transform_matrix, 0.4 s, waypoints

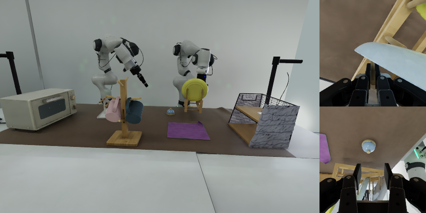R 391 66 241, -15 55 -82, -97 -24 1, 40. L 337 490 170, 3 -5 -100, 41 -91 6, 9. Camera 1608 226 425, -96 -4 -28, -5 100 2
right matrix: 0.196 -0.970 -0.147 0.391 -0.795 -0.244 0.555 0.066 -0.574 0.008 -0.819 0.241; gripper: 0.040
left matrix: 0.911 0.412 0.027 0.337 0.413 -0.909 -0.052 0.490 0.003 0.058 -0.998 0.170; gripper: 0.009

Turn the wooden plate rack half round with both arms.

right matrix: 0.195 -0.970 -0.147 0.389 -0.794 -0.244 0.557 0.089 -0.576 0.008 -0.818 0.238; gripper: 0.039
left matrix: 0.999 0.038 0.025 0.371 0.039 -0.998 -0.042 0.492 0.023 0.042 -0.999 0.186; gripper: 0.000
